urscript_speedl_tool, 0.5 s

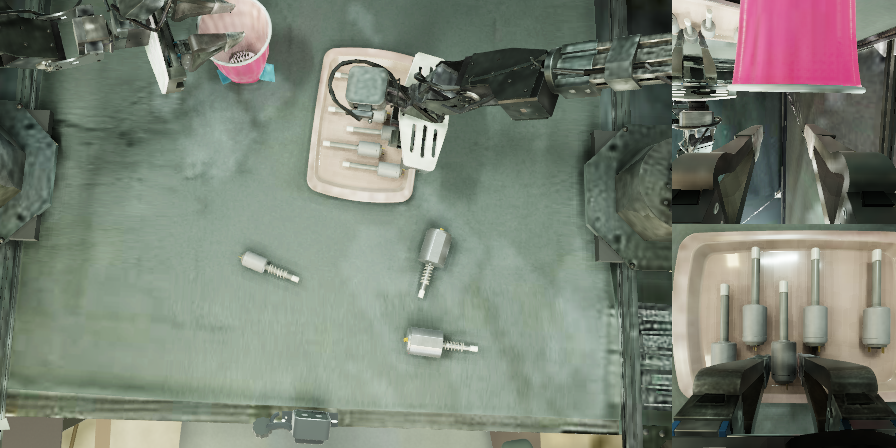R 85 907 301, -34 94 4, 13 0 99, 21. L -128 776 403, 91 31 29, -31 1 95, 34. Camera 930, 0 98 19, 100 0 0

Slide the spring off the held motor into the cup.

speedl(in_tool([0.000, 0.001, 0.000, -0.01, 0.00, 0.00]), a=5) # right
rq_move(89) # right
speedl(in_tool([0.000, 0.000, 0.000, 0.00, 0.00, 0.00]), a=5) # left
rq_move(84) # left
